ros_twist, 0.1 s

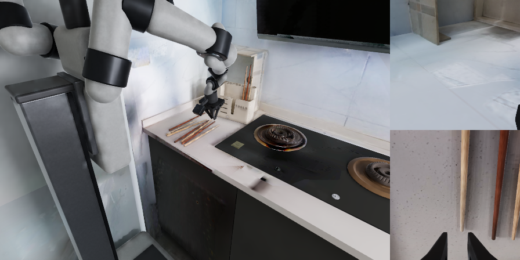R 492 -32 71, 19 -1 -98, -5 100 -2, 14. L 401 156 502, 79 2 -61, -61 1 -79, 89. Camera -265 -654 557, 62 61 -49, 70 -72 -1

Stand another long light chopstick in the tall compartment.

right_twist: {linear: {x: -0.020, y: 0.000, z: -0.057}, angular: {x: -0.02, y: -0.06, z: 0.04}}
right_gripper: {position: 0.014}
left_twist: {linear: {x: 0.000, y: 0.000, z: 0.000}, angular: {x: 0.00, y: 0.00, z: 0.00}}
left_gripper: {position: 0.089}
